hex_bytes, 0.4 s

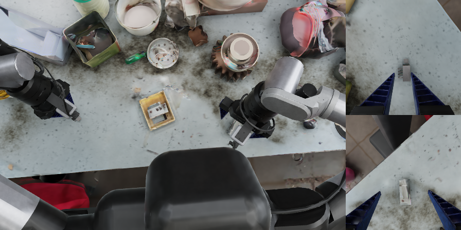R 199 970 110, -21 93 -29, -82 0 57, 103. L -326 966 164, 28 94 -19, -56 -1 -83, 38. Camera 1024, 0 99 15, 100 0 0

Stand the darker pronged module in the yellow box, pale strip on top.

802803805800800800093800800800800800800A3F
